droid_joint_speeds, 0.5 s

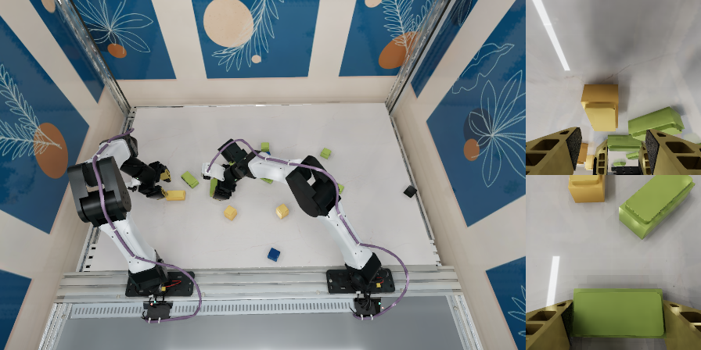R joints 47 138 103 -24 -27 -35, 335 159 14, -1 65 -76, 100 0 -2, 63. L joints 17 109 73 -62 25 -71, 317 324 52, 1 -44 -90, 100 0 1, 53. Camera -176 -5 939, 52 -1 -86, -2 -100 0

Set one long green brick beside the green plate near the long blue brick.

[-0.04, -0.34, -0.10, -0.29, 0.11, 0.13, 0.37, -0.15, -0.05, 0.07, 0.05, -0.11, 0.85, 0.27]
